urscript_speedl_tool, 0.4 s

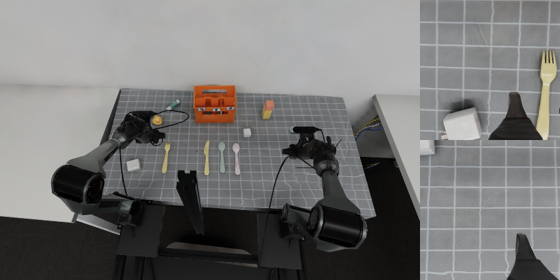R 345 802 395, 1 91 42, 100 -1 -2, 34. L -241 816 458, -2 95 31, 100 2 0, 36. Camera 941, 0 87 49, 100 -1 0

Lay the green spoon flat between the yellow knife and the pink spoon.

speedl(in_tool([0.000, 0.000, 0.000, 0.00, 0.00, 0.00]), a=5) # right
rq_move(170) # right
speedl(in_tool([-0.038, -0.090, -0.028, -0.02, 0.10, 0.02]), a=5) # left
rq_move(160) # left
